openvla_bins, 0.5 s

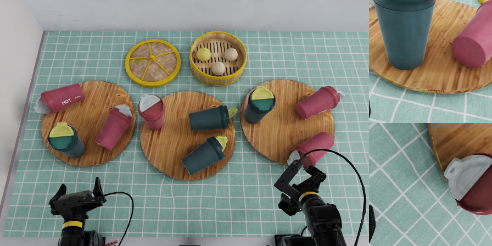R 334 180 847, 11 -19 98, 54 -81 -22, 100. L -317 190 863, -13 -68 72, 98 -19 0, 100. Camera 969, -1 -39 -92

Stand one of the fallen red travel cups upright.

133 118 131 89 140 72 255 128 128 128 128 128 128 255
